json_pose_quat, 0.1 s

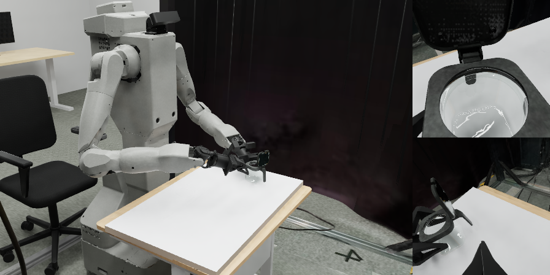R 582 -27 155, 52 78 -34, 72 -62 -32, 0. L 556 140 58, 80 -52 -30, -55 -84 0, 81. Camera 1367 -1444 872, -53 77 -34, 82 57 0
{"right": {"position": [0.582, -0.027, 0.155], "rotation": [0.355, -0.779, -0.256, -0.450], "gripper": 0.000}, "left": {"position": [0.556, 0.140, 0.058], "rotation": [0.170, 0.773, -0.231, 0.566], "gripper": 0.081}}

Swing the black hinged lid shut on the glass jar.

{"right": {"position": [0.601, -0.009, 0.159], "rotation": [0.328, -0.766, -0.344, -0.433]}, "left": {"position": [0.569, 0.141, 0.056], "rotation": [0.174, 0.767, -0.233, 0.572], "gripper": 0.071}}
